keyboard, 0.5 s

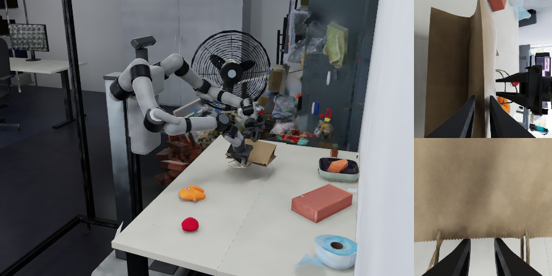R 166 728 1676, 22 88 42, 88 1 -48, 24. L 232 676 1807, 8 45 -89, -23 -86 -46, 15. Camera 822, 0 34 94, 100 0 0

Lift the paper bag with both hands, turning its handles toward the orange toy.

R> a39 f1 s3 e16 L> a8 f1 s26 e17 x15
